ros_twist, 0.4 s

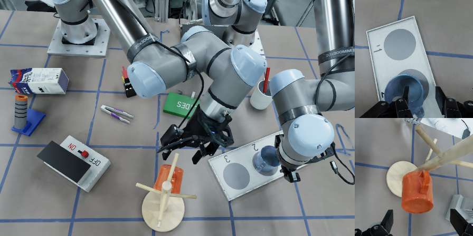R 667 54 189, 35 -38 -85, 3 -91 42, 88. L 643 387 102, -14 29 -95, 99 12 -11, 44. Camera 881 -1 772, -51 8 -86, 2 100 8

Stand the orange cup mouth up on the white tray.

right_twist: {linear: {x: -0.003, y: 0.000, z: 0.003}, angular: {x: 0.00, y: 0.00, z: -0.01}}
right_gripper: {position: 0.088}
left_twist: {linear: {x: 0.000, y: 0.000, z: 0.000}, angular: {x: 0.00, y: 0.00, z: 0.00}}
left_gripper: {position: 0.044}
